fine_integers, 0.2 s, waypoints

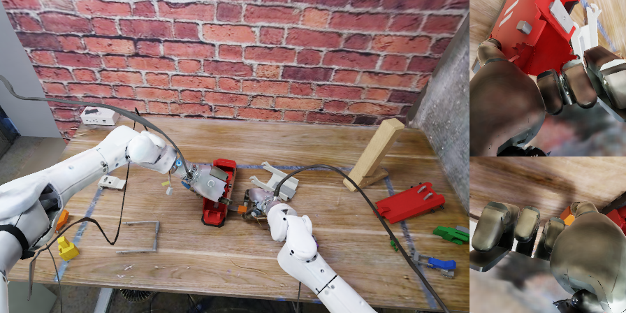R 585 -20 20, 8 48 -88, -98 20 2, 19, tips 2 -146 243, 2 -174 245, 12 -136 156, 36 -137 150, 50 -146 133. L 598 77 80, 51 -4 -86, -11 -99 -2, 73, tips -49 131 231, -50 220 227, -16 150 130, 6 152 125, 21 163 111. Camera 35 -25 880, 68 4 -74, 7 -100 0
58498,-2035,1970,-17231,21131,4641,1936,195,-14623,24333,205,-17384,24502,1210,-13627,15584,3611,-13728,14973,4993,-14590,13271,59757,7700,8035,30125,-1757,8223,7307,-4944,13100,23142,-5042,21991,22706,-1600,15000,13033,580,15169,12477,2092,16324,11100

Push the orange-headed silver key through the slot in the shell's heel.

58104,164,2069,-17486,20658,4973,0,188,-14609,24340,208,-17377,24498,1211,-13625,15587,3609,-13732,14967,4993,-14591,13271,59043,6719,8001,29969,-1995,7949,2980,-4941,13088,23142,-5030,21962,22711,-1596,14993,13043,577,15173,12471,2092,16324,11099
